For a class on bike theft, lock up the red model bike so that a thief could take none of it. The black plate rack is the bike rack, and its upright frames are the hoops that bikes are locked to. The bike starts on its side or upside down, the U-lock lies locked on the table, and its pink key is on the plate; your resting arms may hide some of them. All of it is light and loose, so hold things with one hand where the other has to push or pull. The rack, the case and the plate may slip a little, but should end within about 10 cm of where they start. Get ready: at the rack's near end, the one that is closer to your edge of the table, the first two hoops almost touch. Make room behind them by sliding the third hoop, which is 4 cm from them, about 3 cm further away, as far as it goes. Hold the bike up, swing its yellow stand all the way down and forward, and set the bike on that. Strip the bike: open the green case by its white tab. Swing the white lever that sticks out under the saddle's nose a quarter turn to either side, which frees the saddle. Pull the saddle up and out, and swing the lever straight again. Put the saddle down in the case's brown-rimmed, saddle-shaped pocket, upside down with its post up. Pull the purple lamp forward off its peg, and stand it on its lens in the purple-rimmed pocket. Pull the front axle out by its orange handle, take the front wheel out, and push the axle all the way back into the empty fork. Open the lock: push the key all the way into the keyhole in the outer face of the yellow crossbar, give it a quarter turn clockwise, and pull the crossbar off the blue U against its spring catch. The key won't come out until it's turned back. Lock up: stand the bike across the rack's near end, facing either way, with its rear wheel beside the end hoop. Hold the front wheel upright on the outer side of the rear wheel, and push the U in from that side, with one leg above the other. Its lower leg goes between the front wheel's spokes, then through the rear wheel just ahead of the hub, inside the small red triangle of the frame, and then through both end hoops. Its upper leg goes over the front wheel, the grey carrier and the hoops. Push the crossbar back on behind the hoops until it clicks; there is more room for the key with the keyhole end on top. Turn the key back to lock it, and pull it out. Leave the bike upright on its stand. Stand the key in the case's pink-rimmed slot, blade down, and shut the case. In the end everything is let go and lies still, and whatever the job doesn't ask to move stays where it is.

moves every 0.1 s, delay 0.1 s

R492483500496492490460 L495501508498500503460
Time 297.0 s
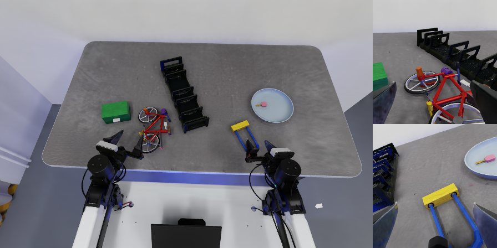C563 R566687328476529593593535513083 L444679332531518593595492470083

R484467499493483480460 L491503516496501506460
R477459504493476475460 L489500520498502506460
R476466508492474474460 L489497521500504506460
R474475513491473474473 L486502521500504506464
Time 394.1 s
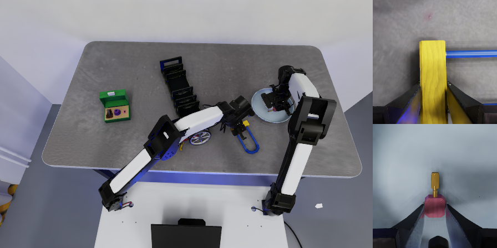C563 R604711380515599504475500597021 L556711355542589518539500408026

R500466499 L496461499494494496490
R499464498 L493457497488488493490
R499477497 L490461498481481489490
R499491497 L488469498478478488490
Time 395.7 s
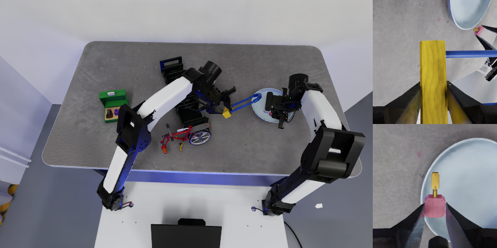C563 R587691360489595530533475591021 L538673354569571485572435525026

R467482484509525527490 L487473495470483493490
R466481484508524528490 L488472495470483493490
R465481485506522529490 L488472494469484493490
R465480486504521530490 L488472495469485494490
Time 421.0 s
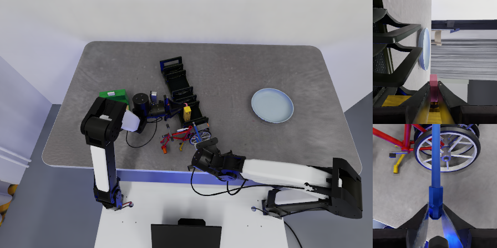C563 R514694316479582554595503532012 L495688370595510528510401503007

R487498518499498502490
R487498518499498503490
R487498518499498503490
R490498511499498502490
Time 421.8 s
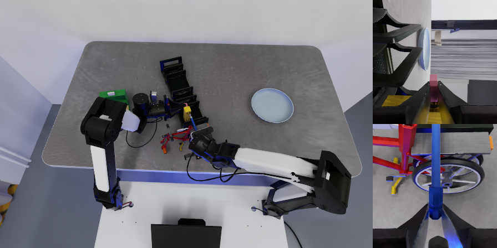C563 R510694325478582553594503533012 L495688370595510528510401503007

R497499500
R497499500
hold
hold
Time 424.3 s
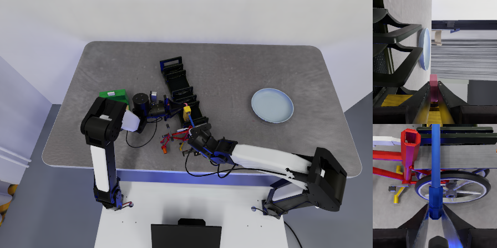C563 R508695329476581553594505534012 L495689370596510528510401503007

hold
R501502499 L502499497
R501501499 L503499493
L502500492499499500494
L502501492497499499494
L503502491495501498494
L504502489493502497494
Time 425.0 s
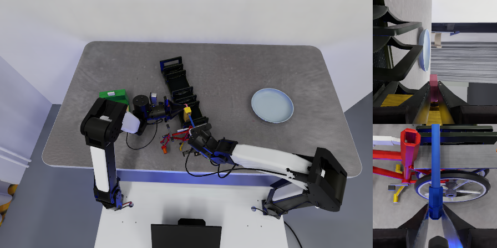C563 R508695329477582553594505534012 L495689369595510530509401505007

L504501489495502498494
L504501491497503499494
L501500498502502501494
L499499503507502503494
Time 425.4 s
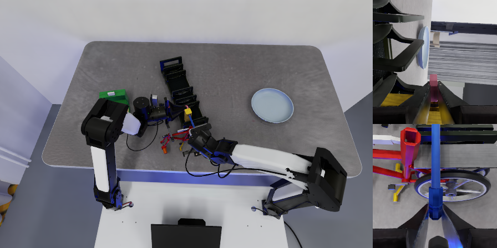C563 R509695329477582553594505534012 L496689367595510529508401507007

L499499502506501503494
L498501502
L498502502
L498502502
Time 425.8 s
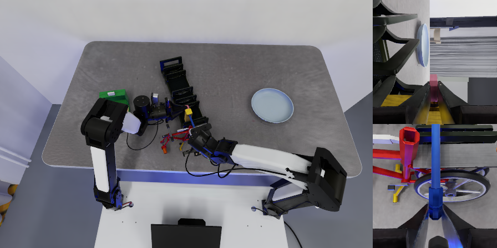C563 R509695329477582553594505534012 L497688367596510527510400501007

L498502502
L498502502
L498502502
L498502502
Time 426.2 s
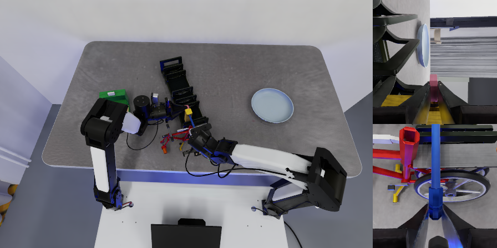C563 R509695329477582553594505534012 L497688367596510527510401501007

L498501502
hold
hold
hold
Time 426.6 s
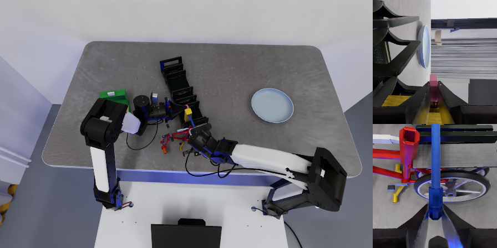C563 R509695329477582553594505534012 L496688367595510528510401502007

hold
R499500500501500497490 L500501499497503510494
R499500500502500495490 L500502497494506519494
R499500499502500494490 L499504496491504525494
R500501499501501494490 L498506495489502526494
R500500498501501495490 L498505495490501526494
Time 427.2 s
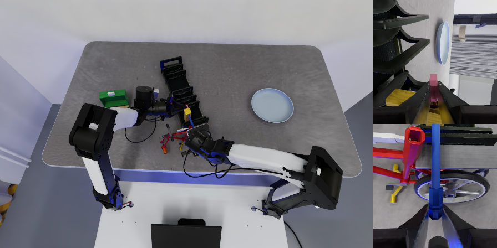C563 R508695329482582555594499534012 L496688367591535523534406508007

R500500498501500495490 L498504495490501525494
R499500499502500494490 L497504495489500525494
R499500499502500494490 L496504495489499525494
R499501499502500495490 L497504495489500525494
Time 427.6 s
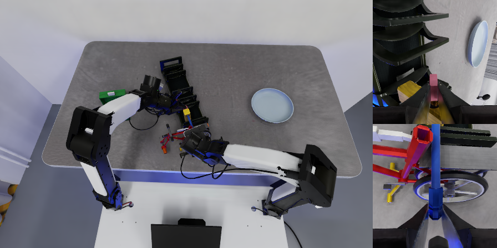C563 R508695329488581557594491533012 L495688367574565517562424518007

R499501499501500495490 L497504495489500525494
R499500499501500494490 L496504495489499526494
R499500498501500494490 L495504494488499526494
R499501498501500496490 L495504494488499527494
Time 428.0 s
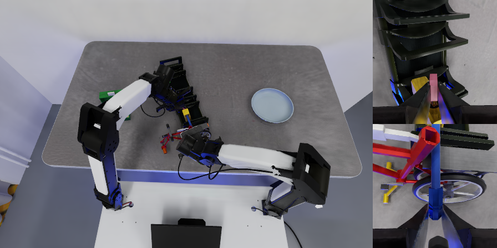C563 R508695329494581559593484533012 L494689367549587509583451525008

R499501498501500497490 L495504494487498528494
R499501498 L494503494487497530494
R499501498 L494503493486497531494
R498501498 L494503493491497520494
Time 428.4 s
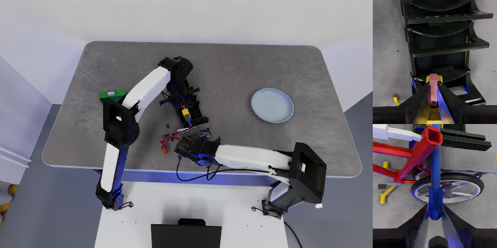C563 R508695329497580561593480531012 L494689367514599497595487529008

R498501497 L494503493495498509494
R498501498 L496502495501499492494
L499502497506500479494
L498501505505500483494
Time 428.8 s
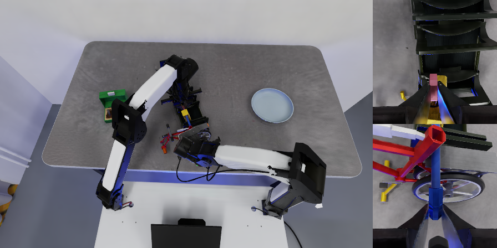C563 R507695328496580560592479533012 L492689365516599497594485531008

L499500512503501492494
R502501501 L497501513
L497501513
L495501511
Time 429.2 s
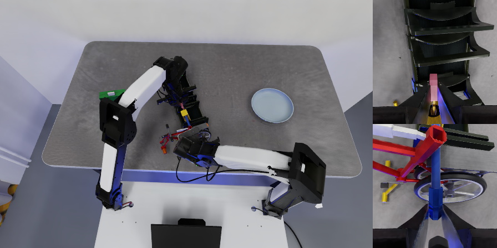C563 R507695328496580560592480533012 L491689370523597501593478529008

L495502508
L498502503
L500502499
L501502497
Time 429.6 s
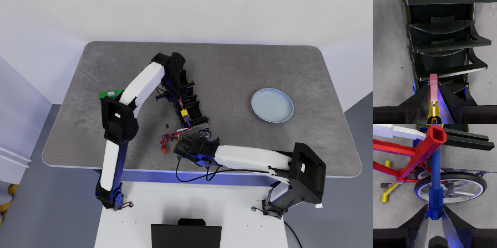C563 R507695329496580560592480533012 L490689374523597501593478529008

L501502497
L501502497
L501502497
L501502498
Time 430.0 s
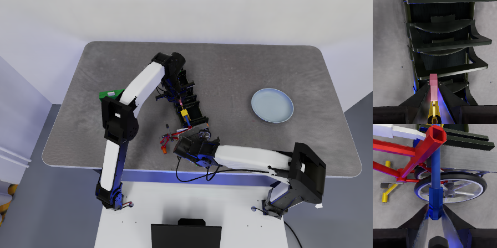C563 R507695329496580560592480533012 L490689373523597500593478529007

hold
hold
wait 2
L489490496
L479480493501499500494
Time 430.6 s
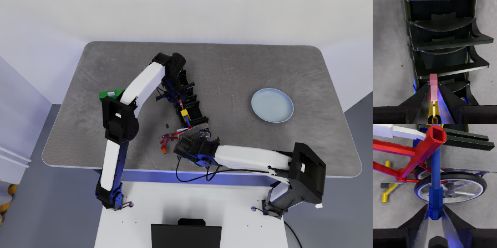C563 R507695329496580560592480533012 L490689373523597499593478530007

R501501500499500502490 L463484495511499505494
R501502500498500505490 L455493500522499509494
R502502500497500506490 L451502508530500512494
R503502500497500505490 L451503514534500512494
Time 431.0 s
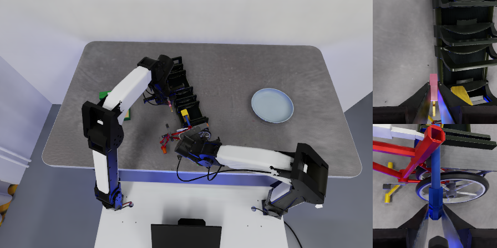C563 R506695328491580559593487533012 L474686369515597518594481527007

R504503500497500505490 L450502516536499513494
R505504500497500505490 L451500516536499513494
R505504500 L453498516535499513494
R505503500 L454497515534499513494
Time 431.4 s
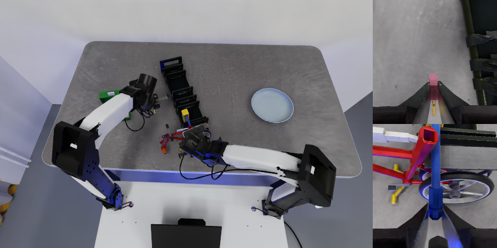C563 R506695329484581556594495534012 L457689371502586551597485521007

R506502500 L457495514532500512494
R506503500 L460492513531500511494
R506503500 L464491511529500510494
R505502500 L466490510528500510494
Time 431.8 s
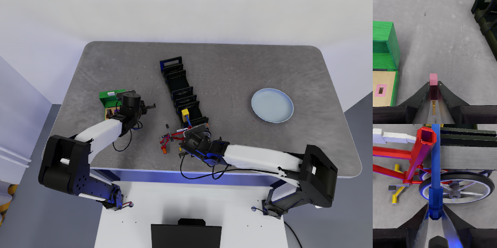C563 R506695329483581556594496534012 L441692374492562578598492517007

R505502499 L468489509527500509494
R504502499 L469489507525500509494
R504502499 L472490506524501508494
R503502499 L473492505524501508494
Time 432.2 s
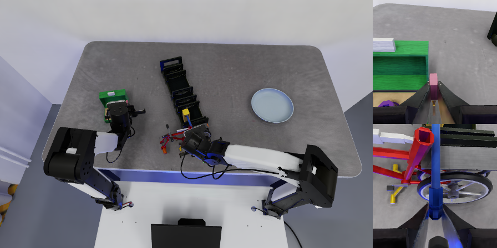C563 R507695329484581556594495534012 L426694376485534593599499517007

R502502499 L484498502518501506494
R501502499 L493502499512501504494
R501501499 L499499499507501502494
R501501499 L499495499504500501494
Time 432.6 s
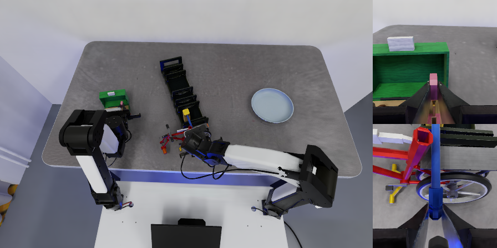C563 R507695329484581556594495534012 L422697377484521597599501516007

R501502499 L500493499503500500494
R501502499 L500495498
L500495498
L500495498
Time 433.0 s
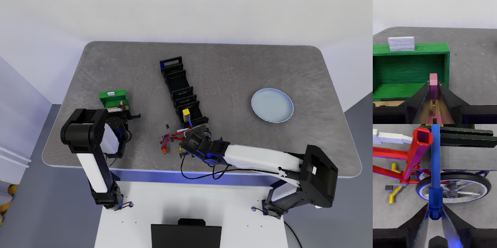C563 R507695329485581556594495534012 L422697377484520597599501516008

L500497499
hold
hold
hold
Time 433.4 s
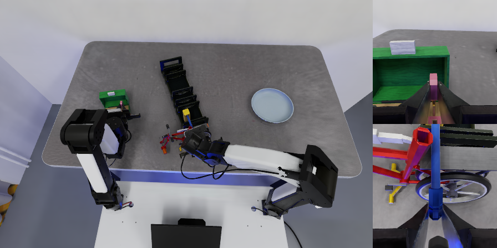C563 R507695329485581556594494534012 L422696377484518597599501516008

hold
hold
hold
hold
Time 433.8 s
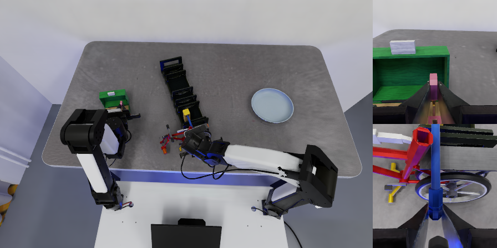C563 R508695329485581556594494534012 L422696377484518597599501516008

hold
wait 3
L500503499
L501506499
L501508499
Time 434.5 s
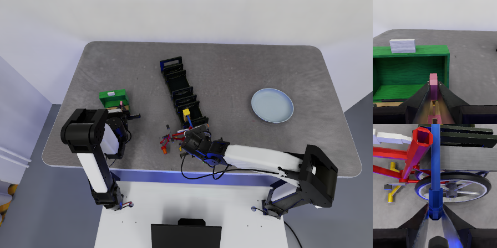C563 R508695329485581556594494534012 L422697376484518597599501516007

L501508499
L500508499
L500511498
L500510498497500500494
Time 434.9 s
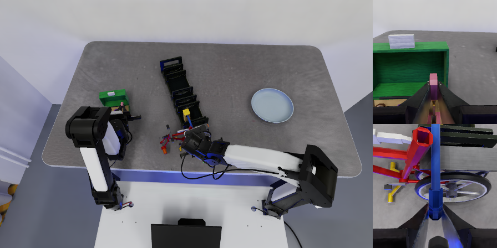C563 R508695329485581556594494534012 L422698376484515598599500516007

L500510498496500500494
L500511498495500500494
L500510498495500500494
L500511498495500500494
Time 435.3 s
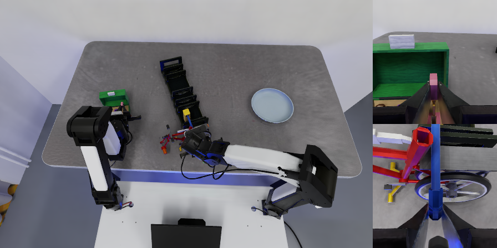C563 R508695329485581556594494534012 L422698376484514598599500516007

L500511498495500500494
L500509498496500500494
L500509498496500500494
L500509498496500500494
L500508498496500500494
L500508499497500500494
L500508499
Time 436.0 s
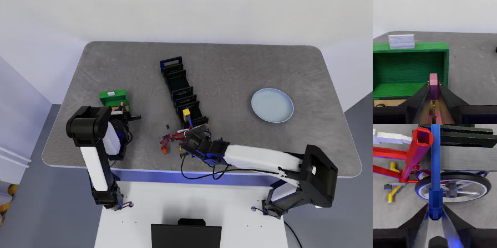C563 R508695329485581556594494534012 L422698377484515598599500516007

L500507498
L500507498497500500494
L500507498497500500494
L500508498497500500494
L500507498497500500494
L500506498497500500494
L500507498497500500494
L500503498496501500494
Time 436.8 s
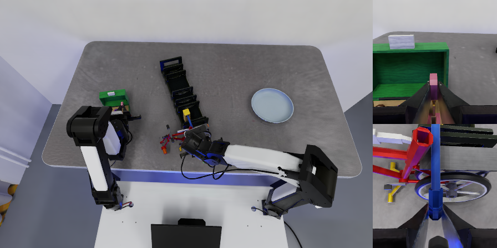C563 R508695329485581556594494534012 L422698377484514598599500516007

L500498498496501500494
L500495498497500500494
L500491500
L500491500
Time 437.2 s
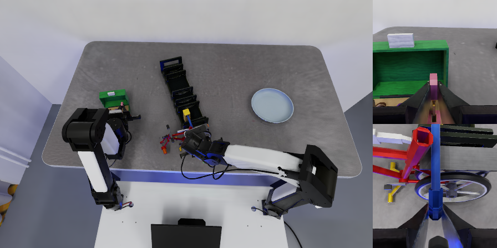C563 R508695329485581556594494534012 L422698376485520597599501515007

L500490501
L499484504507500500494
L500488504508500500494
L499487504508500500494
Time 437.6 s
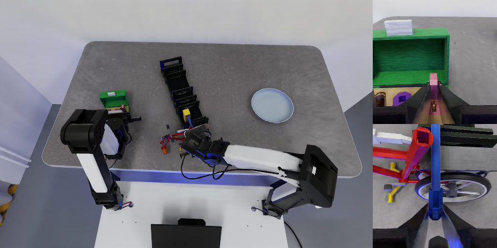C563 R508695329485581556594494534012 L422701375485525596599502515007

L499487504507500500494
L499486504506500500494
L499487503506500500494
L499487503505500500494
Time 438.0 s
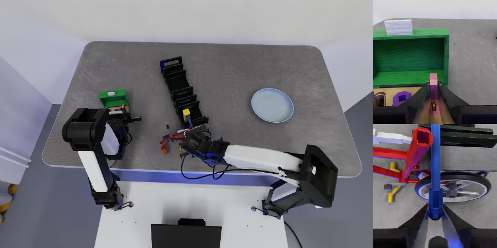C563 R508695329485581556594494534012 L422701375485524596599502515007

L499486504506500500494
L500487503505499501494
L500487503505499501494
L500489503505500500494
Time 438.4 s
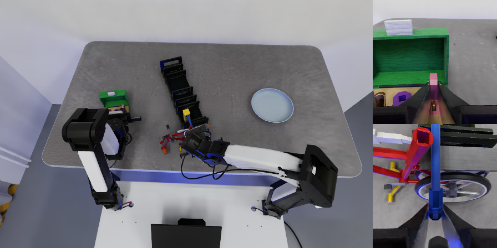C563 R508695329485581556594494534012 L422700375485523596599502515007

L500492502504500500494
L500495502
L500498501
hold
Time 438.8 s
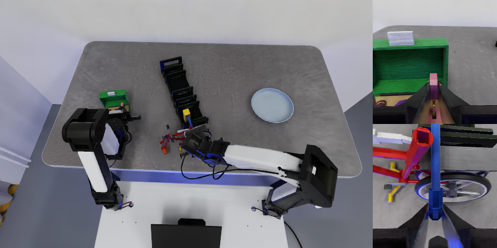C563 R508695329485581556594494534012 L422698376485520597599501515007

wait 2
L500504500497500500494
L500508500494500499494
L500511499495500499494
L500514498496500500494
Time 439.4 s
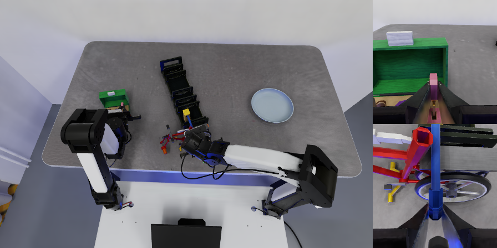C563 R508695329485581556594494534012 L422699376485522596599502515007

L499510498
L499502499
L500502499
L499502499
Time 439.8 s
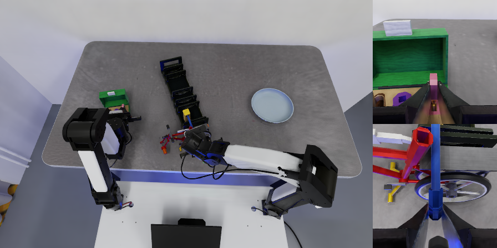C563 R508695329485581556594494534012 L422701376485524596599502515007

L499502499
L500502499
L500502499
L500502499
L500502499
L500502499
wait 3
R500500500500500500524 L500506500
R500500500500500500524 L500510500
R497497501501500501517 L500510500
R485486506505499507500 L500508499
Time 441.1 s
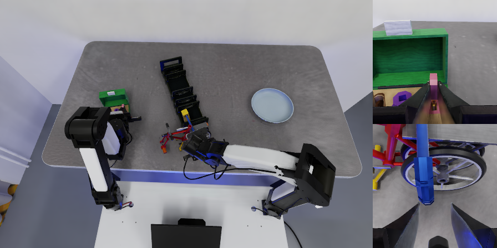C563 R512699327491585552594489533033 L422701376485522596599501515007

R489480500504499506500 L500508499497500499494
R496476493503500503500 L500508499497500499494
R502476488 L500508499497500500494
R505478486 L500508499496500500494
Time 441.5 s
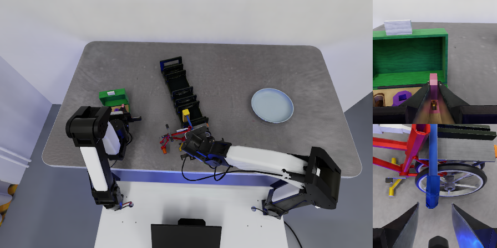C563 R509693326486582555594494534034 L422701376485521597599501515007

R504486492 L500507499496500500494
R502494498 L500507498497500500494
R501498501 L500507498
R500498501 L500506498
